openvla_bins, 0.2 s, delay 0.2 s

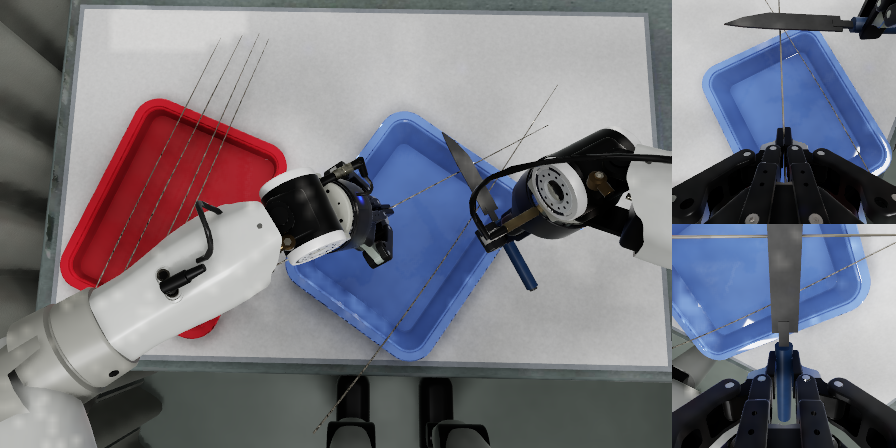R 208 12 660, -6 27 96, 88 -44 18, 15. L 59 -15 679, 45 -5 89, 43 88 -18, 4. Camera 837, -1 -15 -99

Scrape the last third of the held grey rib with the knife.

111 136 129 129 128 129 0 128 128 128 128 128 128 5
